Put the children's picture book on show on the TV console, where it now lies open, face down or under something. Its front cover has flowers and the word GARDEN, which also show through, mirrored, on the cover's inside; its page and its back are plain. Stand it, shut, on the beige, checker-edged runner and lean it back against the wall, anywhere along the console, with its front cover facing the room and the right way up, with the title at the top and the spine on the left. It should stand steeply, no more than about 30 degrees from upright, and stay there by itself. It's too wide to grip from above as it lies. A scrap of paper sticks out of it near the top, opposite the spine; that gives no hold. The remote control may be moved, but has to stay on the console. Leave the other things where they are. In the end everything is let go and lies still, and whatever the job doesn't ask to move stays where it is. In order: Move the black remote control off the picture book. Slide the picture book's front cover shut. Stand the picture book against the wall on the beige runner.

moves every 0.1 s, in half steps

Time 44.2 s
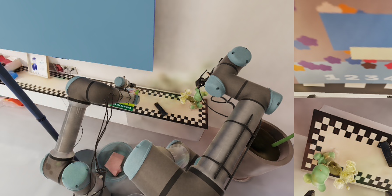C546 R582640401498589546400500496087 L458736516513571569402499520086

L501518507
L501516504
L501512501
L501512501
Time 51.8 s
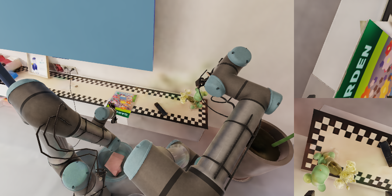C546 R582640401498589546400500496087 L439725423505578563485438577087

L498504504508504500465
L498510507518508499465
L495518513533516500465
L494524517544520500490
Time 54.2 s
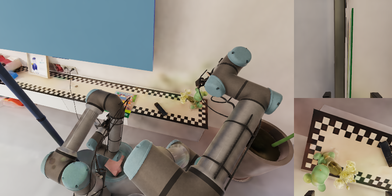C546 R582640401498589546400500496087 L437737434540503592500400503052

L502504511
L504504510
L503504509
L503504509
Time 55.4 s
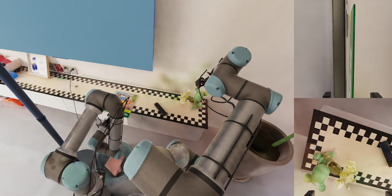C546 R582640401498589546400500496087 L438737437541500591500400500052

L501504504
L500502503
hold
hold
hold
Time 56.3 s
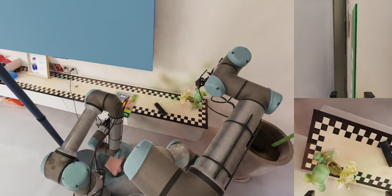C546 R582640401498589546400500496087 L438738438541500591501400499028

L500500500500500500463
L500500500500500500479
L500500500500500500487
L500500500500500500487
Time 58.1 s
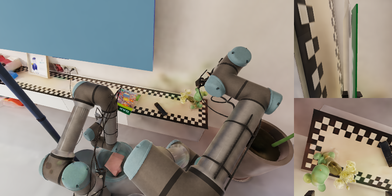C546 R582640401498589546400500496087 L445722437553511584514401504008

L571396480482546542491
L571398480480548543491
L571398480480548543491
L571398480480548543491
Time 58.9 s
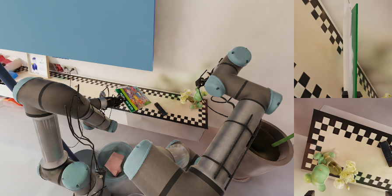C546 R582640401498589546400500496087 L462699434570547554552415507008

L573400481480550543491
L573400481480550543491
L573400481480550543491
L571400483480550543491
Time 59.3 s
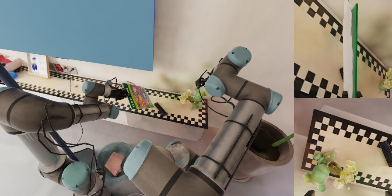C546 R582640401498589546400500496087 L471687432569563535567426501008

L573400484480548543491
L571402485482548545491
L571402485482548545491
L571404485482550545491
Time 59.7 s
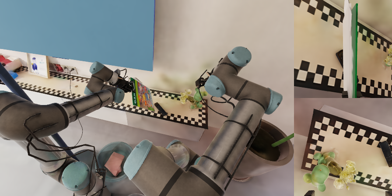C546 R582640401498589546400500496087 L479676431561578516579440492008

L571404485482550545491
L571404488480550543491
L571406488480550543491
L554428491485538533491
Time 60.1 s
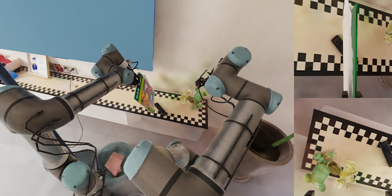C546 R582640401498589546400500496087 L488665430547588498586454479008

L537452493491526522491
L520472495495514513491
L511488498498506507491
L506494500
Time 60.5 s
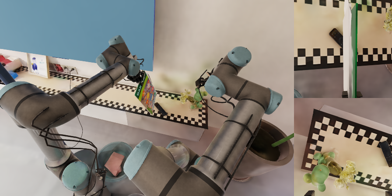C546 R582640401498589546400500496087 L491660429540591492587459474008

L504498502
hold
hold
hold
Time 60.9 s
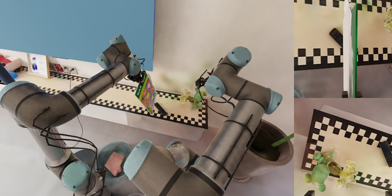C546 R582640401498589546400500496087 L492660429539592492588460473008

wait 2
L501502501500502500491
L505506509504508502491
L511510517510518505491
L520516530517530509491
L531520542524542514491
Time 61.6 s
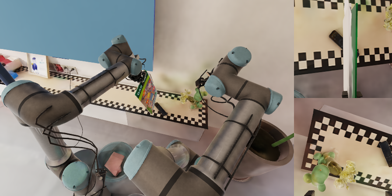C546 R582640401498589546400500496087 L493661431537593493586463467008

L539526554528554518491
L547532562532566522491
L556536571536574527491
L563540576539584530491
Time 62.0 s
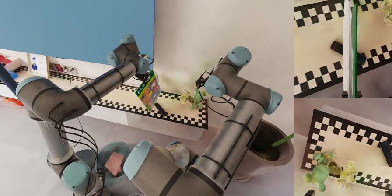C546 R582640401498589546400500496087 L498665438528596497577476441008

L569542580540590531491
L575542583538594535491
L579542582537598537491
L584542581536598538491
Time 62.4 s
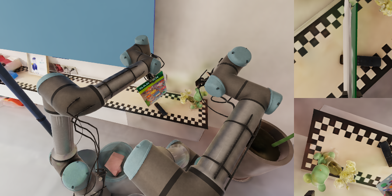C546 R582640401498589546400500496087 L507670448514599505551497414008

L585540576533598541491
L584538572530594541491
L583536565527590541491
L579532558523584539491
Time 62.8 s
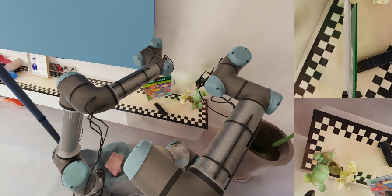C546 R582640401498589546400500496087 L517675457502599515512514402008

L571528549520574536491
L562524540516564532491
L550518533513552526491
L537512522509538519491
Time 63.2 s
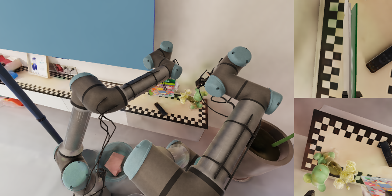C546 R582640401498589546400500496087 L525678462494597522485521403008

L524508514505524511491
L514504509504514507491
L507502504501506504491
hold
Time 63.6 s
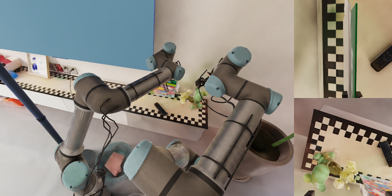C546 R582640401498589546400500496087 L527679463492597525475522406008

hold
hold
hold
hold
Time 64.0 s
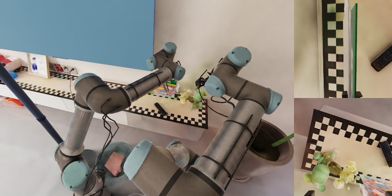C546 R582640401498589546400500496087 L528679464491596525474522406008

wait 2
L500502500
L500504500
L500506500
L500508500
L497510500
L497510500
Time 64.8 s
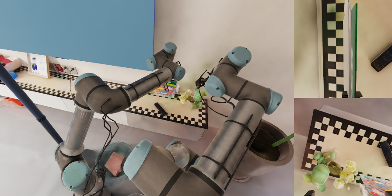C546 R582640401498589546400500496087 L528679464491596525474522406008

L497508500
L499506501
L499506501
L499506501
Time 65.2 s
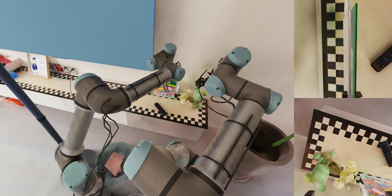C546 R582640401498589546400500496087 L528680464491596525474522406008

L499508501
L499510501
L499510501
L497508500
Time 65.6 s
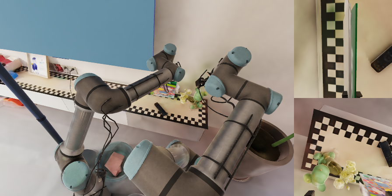C546 R582640401498589546400500496087 L528681464491596525474522406008

L497508500
L497508500
L499508501
L499508501
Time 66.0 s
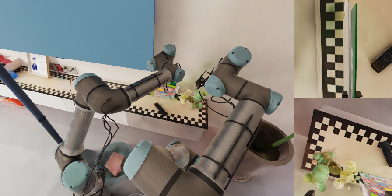C546 R582640401498589546400500496087 L527682464491596525474522406008

L499506501
L499508501
L499510501
L499510501
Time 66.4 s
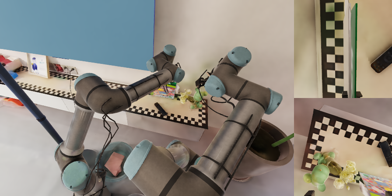C546 R582640401498589546400500496087 L528683464491596525474522406008

L499510501
L497508500
L497508500
L497508500
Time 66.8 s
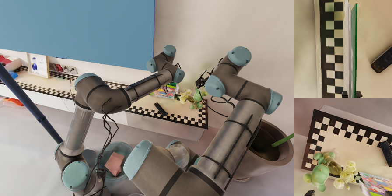C546 R582640401498589546400500496087 L527684464491596525474522406008

L500508500
L500508500
L500506500
L500508500
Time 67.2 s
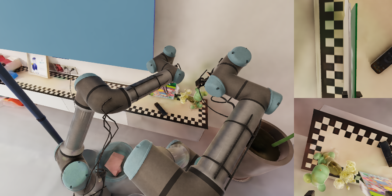C546 R582640401498589546400500496087 L527684464491596525474522406008

L499508501
L497510500
L497512500
L497510500
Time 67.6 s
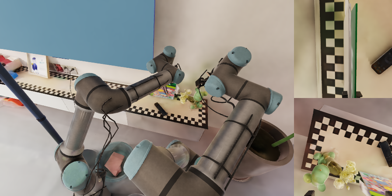C546 R582640401498589546400500496087 L528684464492596525474522406008

L500500500
hold
L500498500
L501496499
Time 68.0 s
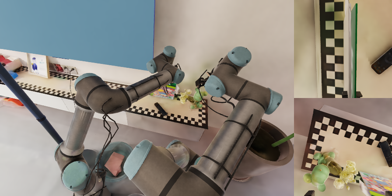C546 R582640401498589546400500496087 L528684464491596525474522406008

hold
hold
hold
hold
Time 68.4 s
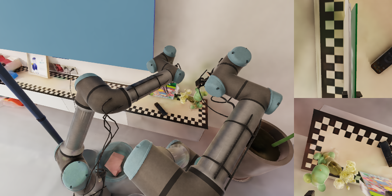C546 R582640401498589546400500496087 L528684464491596525474522406008

hold
L503498509504500499529
L505496517509500497529
L508492529513500496529
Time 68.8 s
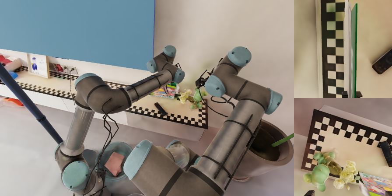C546 R582640401498589546400500496087 L528684465492596526474523406014

L509492538516500496529
L510492543516500496517
L510492546517500495500
L507494540513500496500
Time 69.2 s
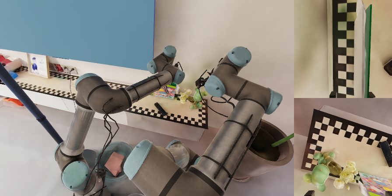C546 R582640401498589546400500496087 L530682469494594532475530408037

L509494541516500496500
L508496544516500496500
L508496547516500496500
L510496548517500495500
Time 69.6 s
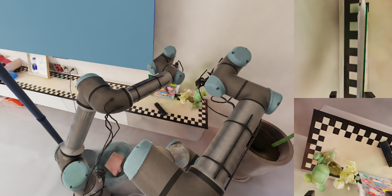C546 R582640401498589546400500496087 L531681473495593538475535410037

L508496550517500495500
L510498551517500495500
L510500551519500496500
L510502551519500496500
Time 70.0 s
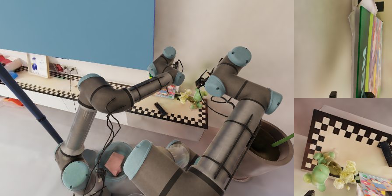C546 R582640401498589546400500496087 L533681480498589545476543413037

L510502551519500496500
L508502547516500496500
L508504547516500496500
L508504547516500496500
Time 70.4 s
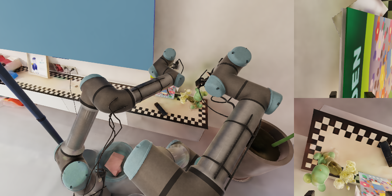C546 R582640401498589546400500496087 L534681486499586551477550416037

L510504548516500496500
L507504540514500498500
L504506537511500498500
L503506533511500498500
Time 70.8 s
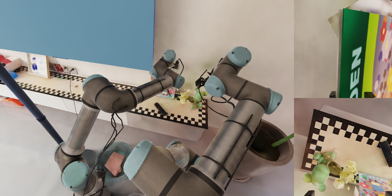C546 R582640401498589546400500496087 L535681490500583556478555419037

L502504526509500497500
L499500517
L498494510
L496488504
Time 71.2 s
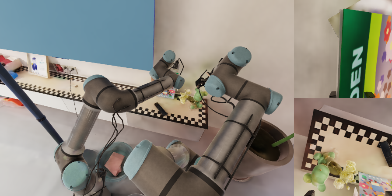C546 R582640401498589546400500496087 L536681493501581559478557421037

L496476498
L495462494
L491426478
L487396466
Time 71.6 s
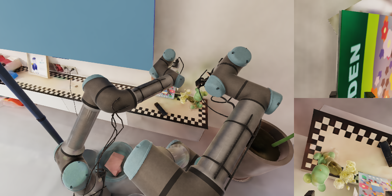C546 R582640401498589546400500496087 L535677492501581559478557421037

L482368443
L478350427
L481380439
L485416454
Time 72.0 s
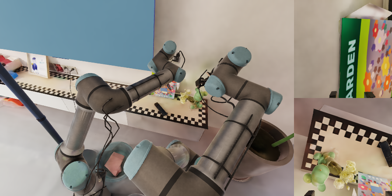C546 R582640401498589546400500496087 L534661485501581559478558421037

L490452474
L492478486
L496490493
L496496496
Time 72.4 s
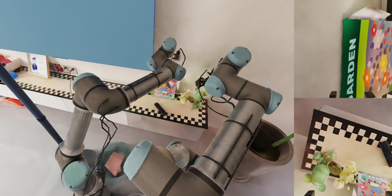C546 R582640401498589546400500496087 L533657482501581559478558421037

L497498497
hold
hold
hold
